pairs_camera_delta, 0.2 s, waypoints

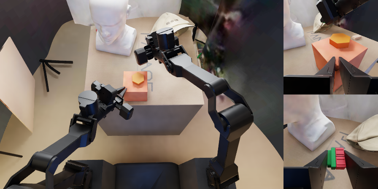R 38 -210 827, -35 -46 81, 91 -39 18, 24. L -70 -18 751, 59 -56 59, 79 56 -26, 6. Camera 785, -1 -41 -91

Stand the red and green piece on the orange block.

R: position x=-4 y=+5 z=-20 rotation rx=-0.4 ry=-1.3 rz=-3.5 grip=-4 | L: position x=+0 y=+3 z=+3 rotation rx=-1.3 ry=-0.6 rz=+0.0 grip=+1
